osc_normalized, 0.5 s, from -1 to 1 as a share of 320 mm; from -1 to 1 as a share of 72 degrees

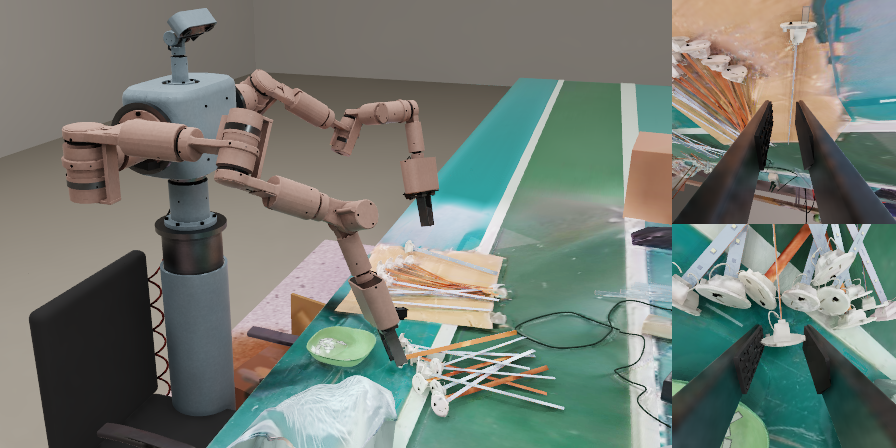R 619 -225 37, 41 -3 -91, 52 -81 26, 37. L 532 411 119, 24 -24 -94, 26 95 -18, 21. Camera 978 -1621 863, -32 88 -34, 94 34 0

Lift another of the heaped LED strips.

[-0.023, -0.008, 0.222, 0.002, 0.007, -0.008, 1.00, 0.000, 0.000, 0.000, 0.000, 0.000, 0.000, 0.50]
